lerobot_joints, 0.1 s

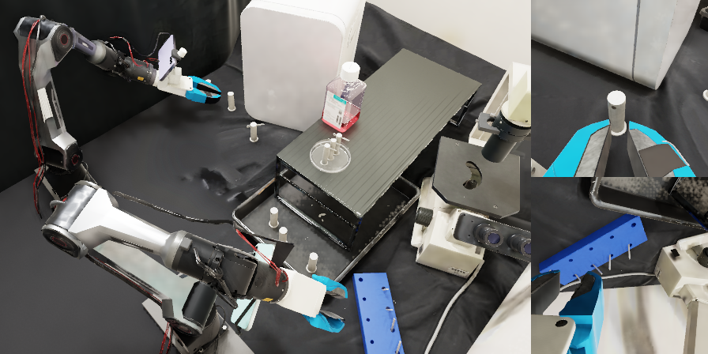R joints -62 48 -32 27 46 -47, 197 -461 127, 56 -36 -75, 82 37 43, 28. L joints 28 107 -49 87 -50 93, 480 237 63, 71 -51 -49, -59 -81 0, 13. Camera -108 -562 904, 44 44 -79, 71 -71 0
{"right_j1.pos": -62.4, "right_j2.pos": 47.8, "right_j3.pos": -31.5, "right_j4.pos": 26.8, "right_j5.pos": 45.5, "right_j6.pos": -47.4, "right_grip.pos": 20, "left_j1.pos": 28.5, "left_j2.pos": 107.1, "left_j3.pos": -48.7, "left_j4.pos": 87.1, "left_j5.pos": -50.2, "left_j6.pos": 93.1, "left_grip.pos": 9}

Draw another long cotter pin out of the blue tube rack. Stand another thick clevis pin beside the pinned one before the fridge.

{"right_j1.pos": -70.4, "right_j2.pos": 55.7, "right_j3.pos": -34.9, "right_j4.pos": 31.6, "right_j5.pos": 46.3, "right_j6.pos": -60.5, "right_grip.pos": 20, "left_j1.pos": 28.5, "left_j2.pos": 107.1, "left_j3.pos": -48.7, "left_j4.pos": 87.1, "left_j5.pos": -50.2, "left_j6.pos": 93.1, "left_grip.pos": 10}
